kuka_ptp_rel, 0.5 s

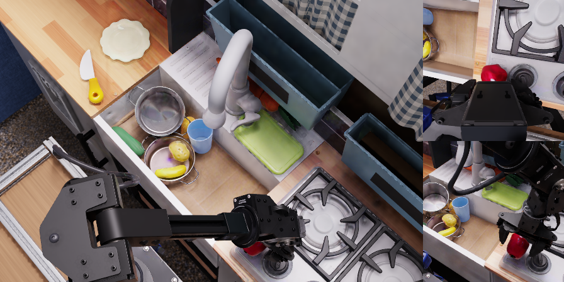R joints -29 -1 42 12 53 -44, 203 -83 51, -1 17 -99, 14 -98 -17, 49. Camera 26 -168 844, 28 29 -92, 73 -69 0

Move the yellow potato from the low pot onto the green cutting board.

PTP_REL {A1 11.06, A2 -7.63, A3 3.37, A4 -2.86, A5 0.02, A6 9.87}
GRIP(49.9)
